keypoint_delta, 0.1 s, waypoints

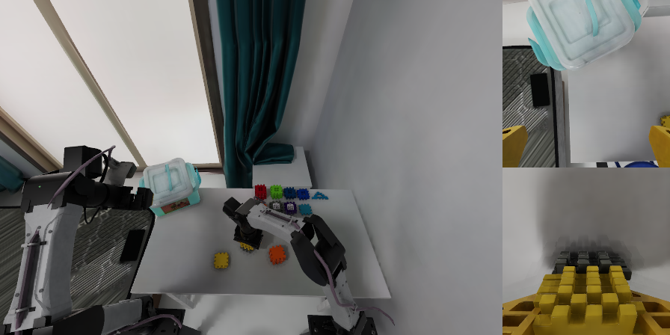R -15 808 323, 0 100 0, 93 0 -37, 44. L -366 520 343, 1 87 49, 100 2 -6, 94. Camera 840, 0 75 67, 100 1 0

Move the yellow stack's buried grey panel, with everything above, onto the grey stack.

R500499500503501497496501502 L500500500
